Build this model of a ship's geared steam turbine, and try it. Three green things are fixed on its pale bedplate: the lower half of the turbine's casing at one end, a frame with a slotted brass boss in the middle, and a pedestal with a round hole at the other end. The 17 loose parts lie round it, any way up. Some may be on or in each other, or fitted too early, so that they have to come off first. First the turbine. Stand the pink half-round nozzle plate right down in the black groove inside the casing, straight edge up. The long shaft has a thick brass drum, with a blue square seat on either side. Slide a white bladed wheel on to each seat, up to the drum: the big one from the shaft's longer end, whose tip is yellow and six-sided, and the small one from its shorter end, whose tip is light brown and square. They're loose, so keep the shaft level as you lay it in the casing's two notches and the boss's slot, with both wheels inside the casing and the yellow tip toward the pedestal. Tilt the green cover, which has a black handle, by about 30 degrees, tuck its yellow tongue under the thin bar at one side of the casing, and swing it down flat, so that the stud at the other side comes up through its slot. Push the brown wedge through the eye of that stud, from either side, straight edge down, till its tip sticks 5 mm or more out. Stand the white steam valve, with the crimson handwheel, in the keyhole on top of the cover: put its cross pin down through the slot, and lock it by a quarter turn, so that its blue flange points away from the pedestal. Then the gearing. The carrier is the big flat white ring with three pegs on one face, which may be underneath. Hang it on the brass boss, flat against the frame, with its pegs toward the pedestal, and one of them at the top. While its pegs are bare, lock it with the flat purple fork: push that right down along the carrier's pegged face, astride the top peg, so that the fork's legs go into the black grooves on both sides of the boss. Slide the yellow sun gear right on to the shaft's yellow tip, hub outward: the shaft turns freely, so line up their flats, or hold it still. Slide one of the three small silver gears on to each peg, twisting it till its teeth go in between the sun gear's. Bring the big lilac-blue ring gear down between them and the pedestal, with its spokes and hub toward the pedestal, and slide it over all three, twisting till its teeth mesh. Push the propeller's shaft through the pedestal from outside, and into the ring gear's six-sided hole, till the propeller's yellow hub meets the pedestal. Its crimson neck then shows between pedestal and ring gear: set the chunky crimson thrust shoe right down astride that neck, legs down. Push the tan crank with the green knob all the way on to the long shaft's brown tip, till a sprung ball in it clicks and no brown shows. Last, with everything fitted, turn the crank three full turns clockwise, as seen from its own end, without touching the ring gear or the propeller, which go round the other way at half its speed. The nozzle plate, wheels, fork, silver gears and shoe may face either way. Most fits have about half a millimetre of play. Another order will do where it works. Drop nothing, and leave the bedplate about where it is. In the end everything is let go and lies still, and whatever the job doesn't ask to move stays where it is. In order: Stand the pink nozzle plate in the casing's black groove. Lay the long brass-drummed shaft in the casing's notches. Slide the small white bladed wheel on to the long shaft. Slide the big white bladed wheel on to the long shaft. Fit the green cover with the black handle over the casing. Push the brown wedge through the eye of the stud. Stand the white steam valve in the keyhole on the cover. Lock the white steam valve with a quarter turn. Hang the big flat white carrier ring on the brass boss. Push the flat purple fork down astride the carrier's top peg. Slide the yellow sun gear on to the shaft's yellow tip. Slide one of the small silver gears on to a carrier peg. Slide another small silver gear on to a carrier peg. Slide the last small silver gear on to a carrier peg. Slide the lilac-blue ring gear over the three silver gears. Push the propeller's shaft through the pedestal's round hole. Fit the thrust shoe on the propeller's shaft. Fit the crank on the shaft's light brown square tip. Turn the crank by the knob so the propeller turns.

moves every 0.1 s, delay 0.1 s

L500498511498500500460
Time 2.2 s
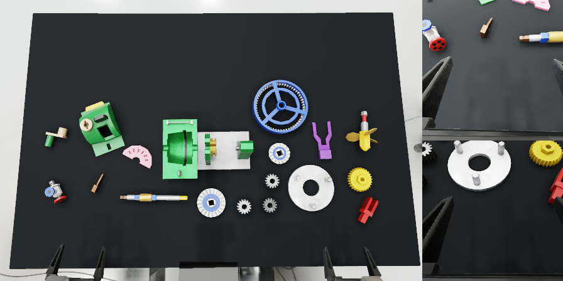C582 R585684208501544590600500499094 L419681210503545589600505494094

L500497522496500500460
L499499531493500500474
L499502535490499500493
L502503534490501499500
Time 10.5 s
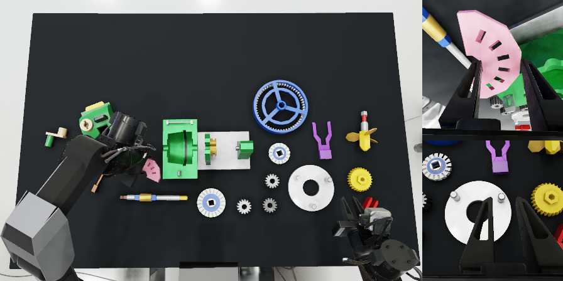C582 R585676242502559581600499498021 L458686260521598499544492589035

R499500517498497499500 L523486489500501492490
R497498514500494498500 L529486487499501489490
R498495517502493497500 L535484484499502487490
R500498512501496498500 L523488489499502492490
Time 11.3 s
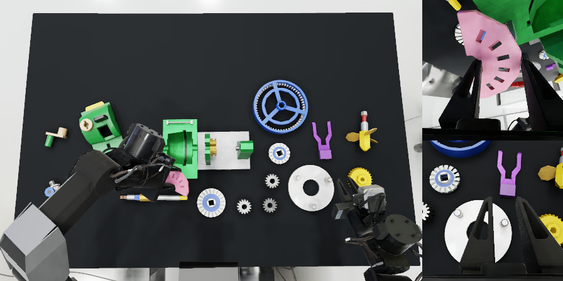C582 R581674252491558581599493515021 L479678251547588493542484589035

R486499501505486496500 L534487480495504487490
R488499500504489496500 L527490484496503489490
R487498500505489496500 L523496487497502491490
R482497499506485495500 L522500488496502492490
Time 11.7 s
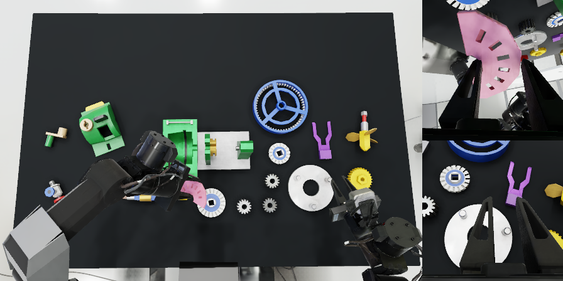C582 R577673252481552583594485530021 L491674245560579487543482589035

R479497498507483495500 L515500492497502495490
R478497498506483495500 L506500497
R477497497506483494500 L502500498
R476496497507482494500 L501498498
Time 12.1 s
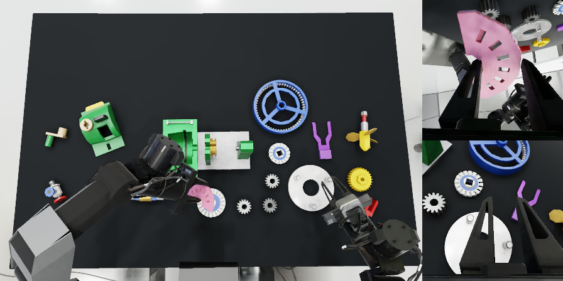C582 R569672251467547582583474549021 L495674243564575484543482589035

R476495497507482495500 L501498499
R476495498507483495500 L501498499
R475495497507483495500 L501498499
R474496496506482495500
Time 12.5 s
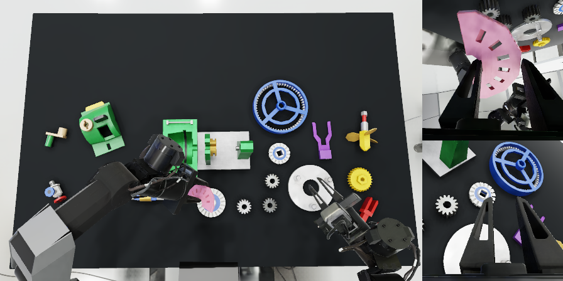C582 R560670250452543576567461564021 L495674243564575484543482589035

R475496496506482495500
R475497496506482495500
R474497495506482495500
R474497495506483495500
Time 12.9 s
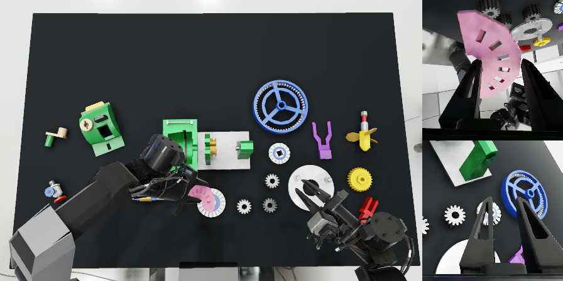C582 R551668248437540567546449573021 L496674243564575484543482588035

R473496495507483495500
R473496494506482495500
R473496494506482495500
R474496495506482495500
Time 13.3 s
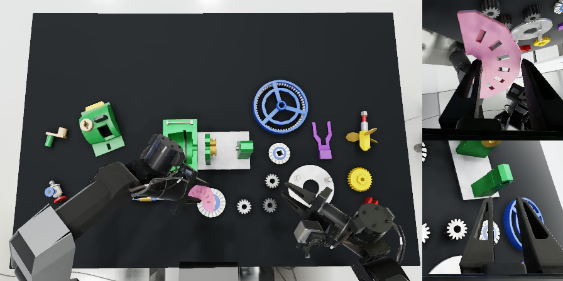C582 R541667246426540554523439576021 L496674243564575484543482588035

R474497494506482495500
R474497494506482494500
R474498494506482494500
R474498495506483494500
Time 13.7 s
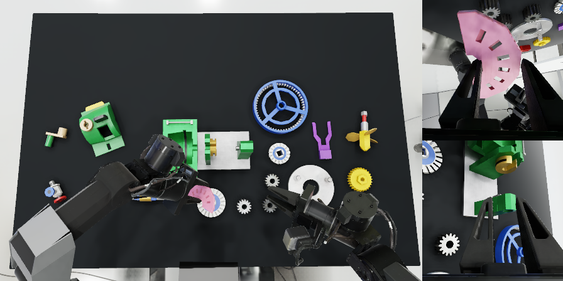C582 R533665244419542541502431573021 L496674243564575484543482589035

R474498495506483494500
R474498494506482494500
R474498494506482495500
R474499494506482495500
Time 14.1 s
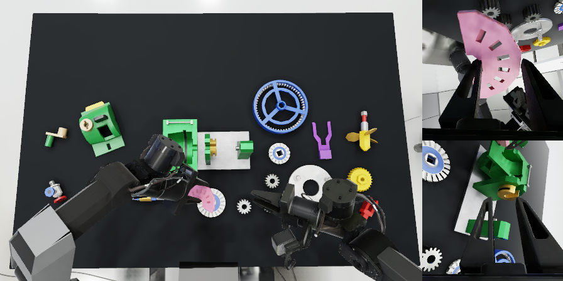C582 R523664241414546523476425561021 L496674243564575484543482589035

R475500494506483494500
R475500494506483494500
R476500494506482494500
R477501495505483494500
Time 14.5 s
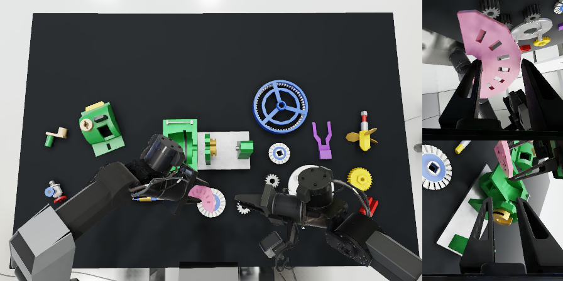C582 R515664239414551510459422548021 L496674243564575484543482589035

R485502497503489496500
R487502497503490497500
R488502497504490496500
R487501498504490497500
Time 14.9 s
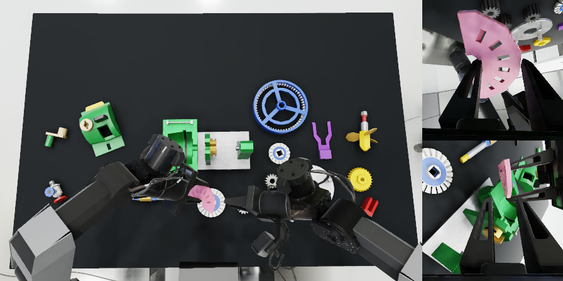C582 R509664238418557497446423532021 L496674243564575484543482589035

R491502497502493498500
R493504498501495498500
R493504498501495498500
R492504498502495498500
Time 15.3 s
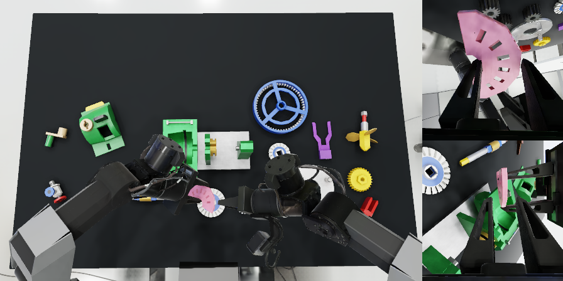C582 R505665237420559492441423524021 L496674243564575484543482589035

R492505498502494498500
R494504497501495498500
R496502499
R498501499
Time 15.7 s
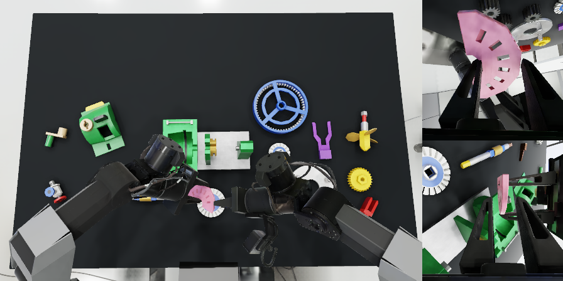C582 R503666237422561488438424519021 L496674243564575484543482589035

hold
hold
hold
R497502499
R495504499
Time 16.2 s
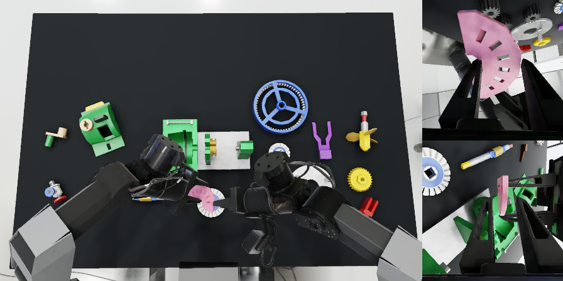C582 R503666236422561488437424519021 L496674243564575484543482589035

R494506498
R494505499499501500500
R495505498
R494505498
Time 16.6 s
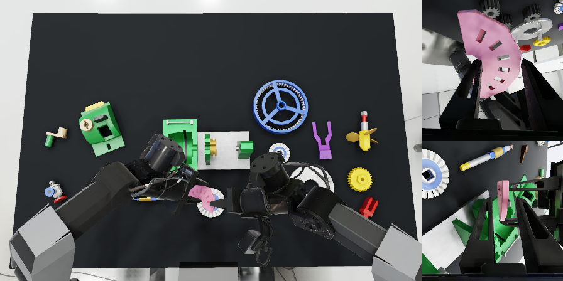C582 R501667236422561488437424519021 L496674243564575484543482589035

R494505498
R495504498
R495504499
R494505499499500499500
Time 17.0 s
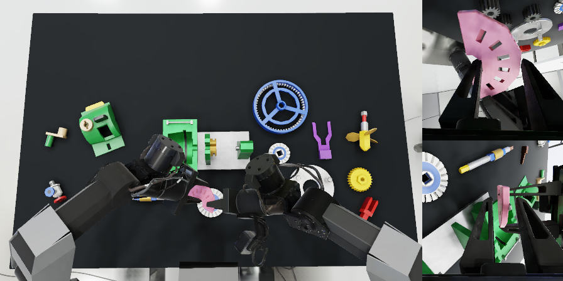C582 R499669236422561488437424519021 L496674243564575484543482589035

R494506498
R495504498
R495503499
R494504500
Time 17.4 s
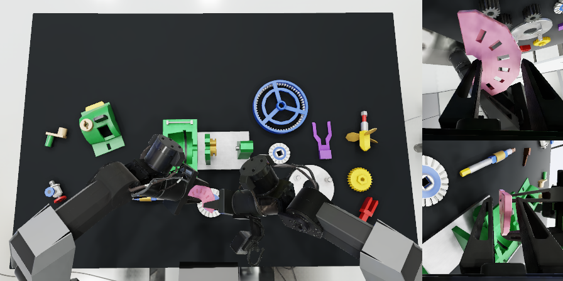C582 R497671235423562487437425519021 L496674243564575484543482589035

R493505499
R496504499
R498502499
hold
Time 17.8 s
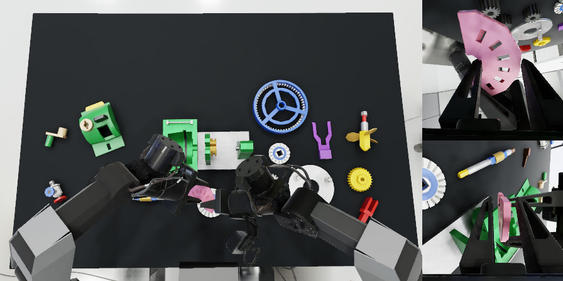C582 R495672235423562487437425519021 L496674243564575484543482589035

hold
hold
R500500500500500500480
R500500500500500500480
R500500500500500499491
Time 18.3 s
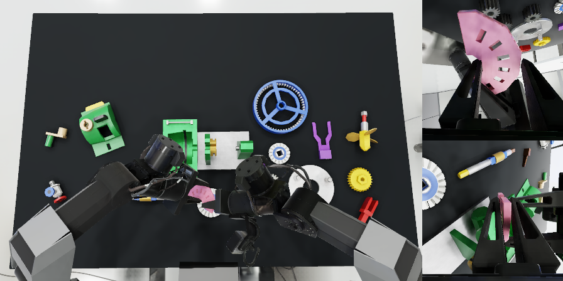C582 R495672235423562487437425519008 L495674243564575483543482589035

hold
hold
hold
hold
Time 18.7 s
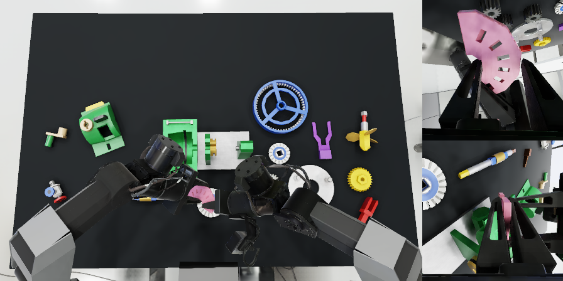C582 R495672235423563487436426519006 L495674243564575483543483589035

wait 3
R500498500500500501496 L500499500500500500514
R500496500 L500498500500500499512
R500496500 L500498501500500499510
R500497500 L500500500
L492493503
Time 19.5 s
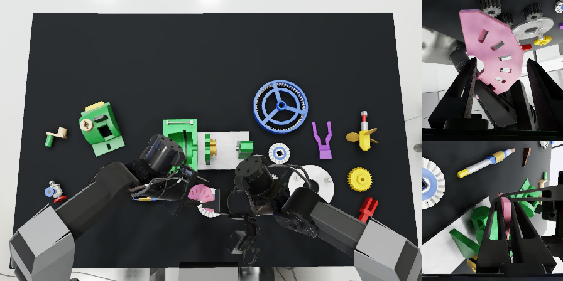C582 R495671235423562487436425520006 L496674242565574483543483589046

L483485505500500501500
L478480509505498501500
L477478512509496499500
R498498502500507504496 L480483511514495498500
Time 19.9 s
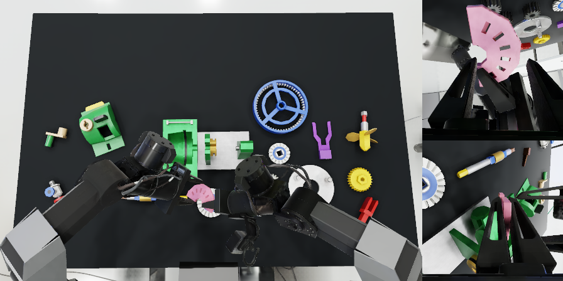C582 R495671235423562487436425520006 L491669244565575484543481588046

R497497505499514507496 L482491512518493498500
R497495506498517508496 L485495510519493498500
R496492508498518509496 L485496509519494498500
R495492509499517509496 L485497510519494497500
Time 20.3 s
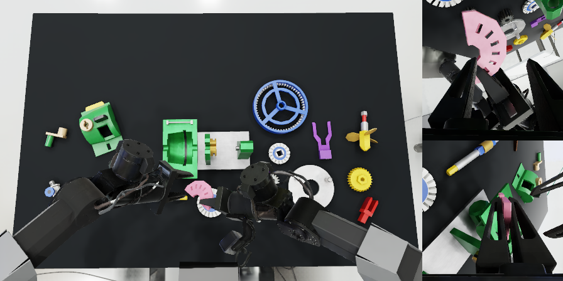C582 R493670238417556501448422534006 L486666248568573506535460584046

R495492510499517508496 L485498510518493497500
R494492510498517508496 L486499511518493498500
R493492510498517509496 L487499511518493498500
R493493510498517508496 L489501511518493498500
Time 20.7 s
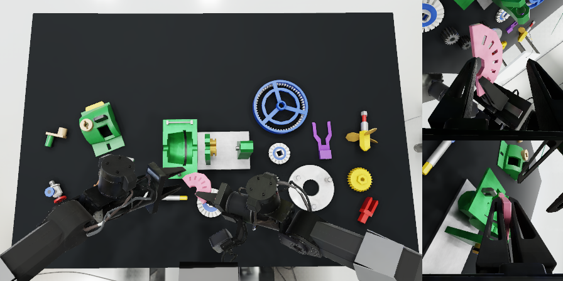C582 R491668243414546522468418547006 L482665253570565529527438574046

R493495510498517508496 L490503510518493498500
R492495509498516508496 L496506508515495499500
R493497506498513506496 L501509506510496499500
R494499503499509504496 L503508505506497500500
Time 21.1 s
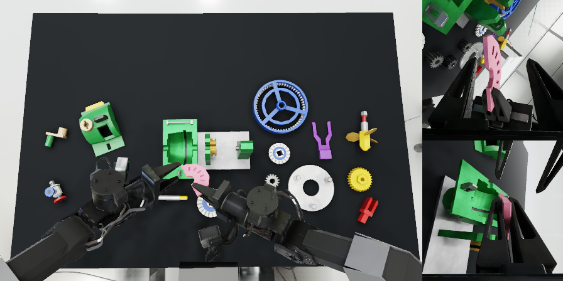C582 R489664248417538541490417555006 L481665257570554548519422560046

R495498504499509504496 L502506502503499501500
R496498505498510505496 L500505500
R495498505498510505496 L499503500
R496500502499507503496 L499503500
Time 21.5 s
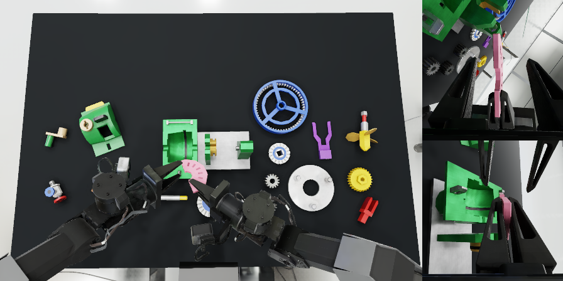C582 R487663250422534553503418557006 L481666257569551551518420557046

R496500502499510504496 L499502501
R497499504498515507496 L499502501
R496500501499509505496 L499502501
R496502497
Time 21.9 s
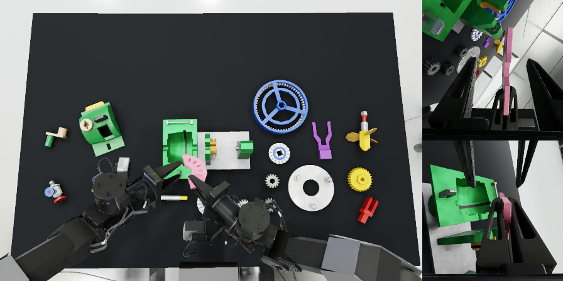C582 R487662253429529564519420557006 L481667257569551551518420557046

R499501499
hold
hold
hold
L502499502500500500474
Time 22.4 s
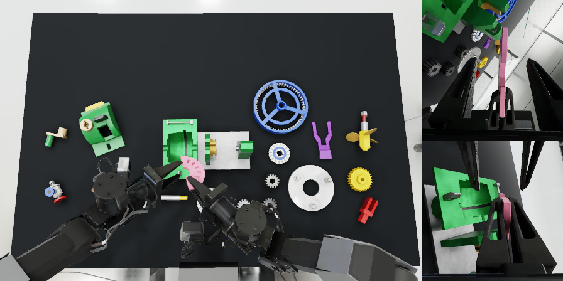C582 R486663252429530564519420557006 L481667258569552551518420557046

L504498504501499500474
L503498504501499499485
L505499503
L506500504
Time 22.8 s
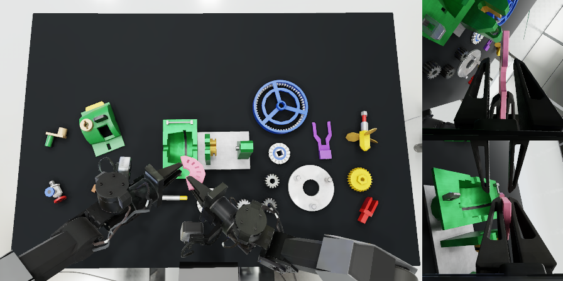C582 R486663252430529564519420557006 L482667258568552552518420557020

L506502503
L506502504
L507501504
L507501504
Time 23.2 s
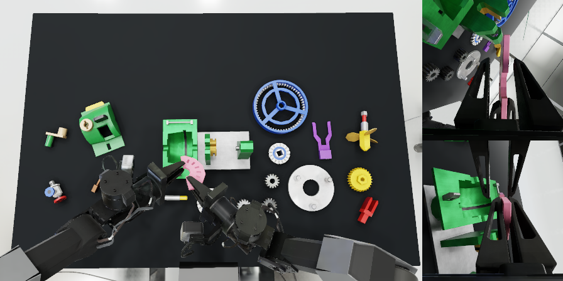C582 R486663252430529565519420557006 L483669260568552552518420557020

L507501504
L506502505
L506501504
L504500502
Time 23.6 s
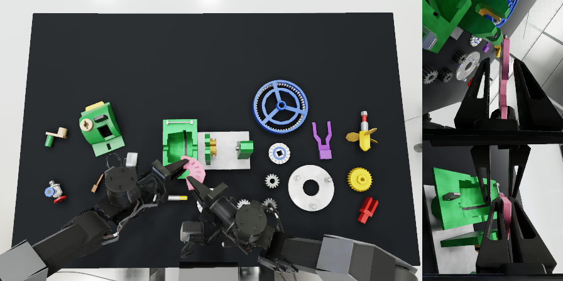C582 R486663252430530564519420557006 L485670261568552552518420557020

L502498502
L501497502
L501497501
L501498501
L501498501
L501498501
hold
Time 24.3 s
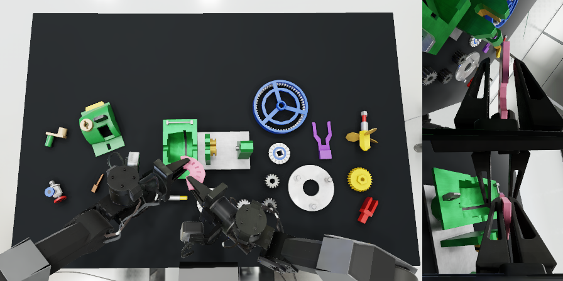C582 R486663252430530564519420557006 L486670261568552552518420557020

hold
hold
L500500499499500500480
L500500499499500500480
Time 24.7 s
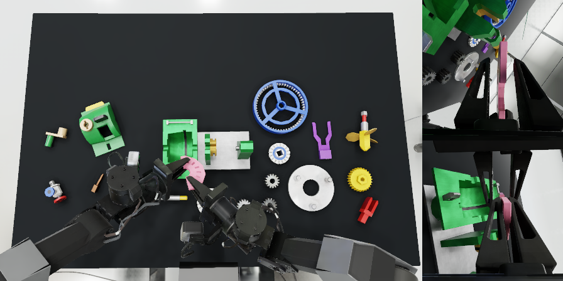C582 R486663252430530564519420557006 L486670262568551552518419556020

L500500500500500500492
L500500500500500500495
L500500499500500500495
L500500499500500500495
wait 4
R500501499500500500514 L500499499
R500501499500500500512 L500498499
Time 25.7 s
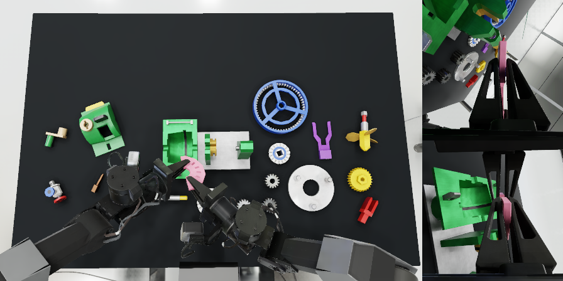C582 R486663252429530564519420557006 L486670262568551552517420557006

R500501499500500500509
hold
R509497492 L498500501
R517492485 L498500501
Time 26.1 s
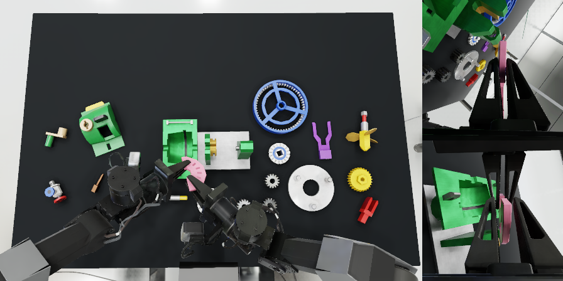C582 R486663252430530565519420557016 L486670261569551552517420557006

R526488480498503502500 L498500501
R531486480496507505500
R535491486493510508500 L499500502502503506496
R538495492492512509500 L498501504504506513496
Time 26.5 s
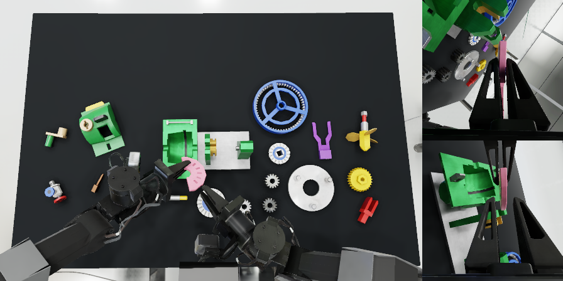C582 R496661245433531568526424560016 L486670261568552551519420557006

R527497497495509506500 L500499505503505510496
R527499498495508505500 L501500506502505509496
R533501499493510505500 L501504506502506512496
R533503500494509504500 L501503506502505511496
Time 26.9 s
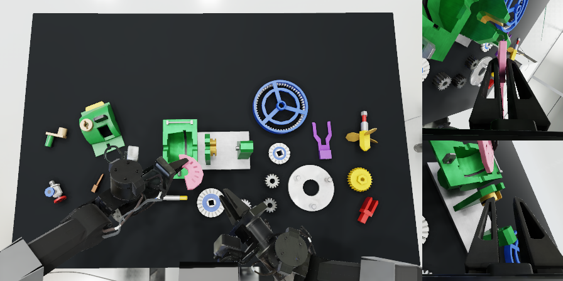C582 R508660244440531574541433562016 L485670263563560549535422551006

R534500501494509505500 L502503507502505511496
R538502502493511506500 L501504507503506513496
R536501501494510505500 L502504507502506511496
R537501502495510505500 L502504506502506511496
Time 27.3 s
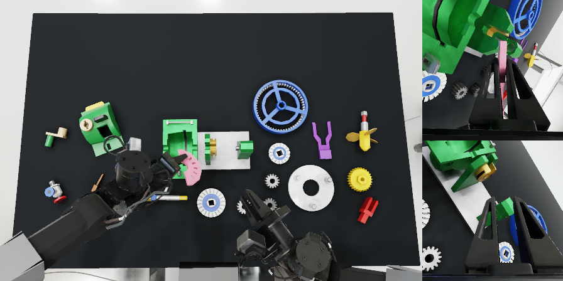C582 R520661244447534578554443562016 L484670265556568547551427546006

R539502502494511506500 L501505508502506513496
R537502502494511505500 L502504507502506512496
R537501502494511505500 L503505508502506511496
R539502502493511506500 L502506508502507513496
